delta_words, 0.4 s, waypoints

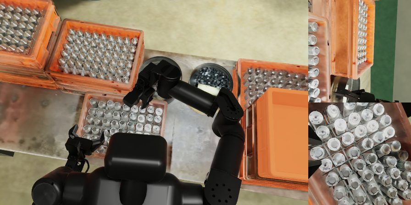R -48 1126 396, -19 95 -24, -80 0 59, 27. L -253 1081 280, 22 26 94, 97 -1 -22, 107. Camera 1314, 1 94 34, 100 -1 0

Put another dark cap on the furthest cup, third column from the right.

done
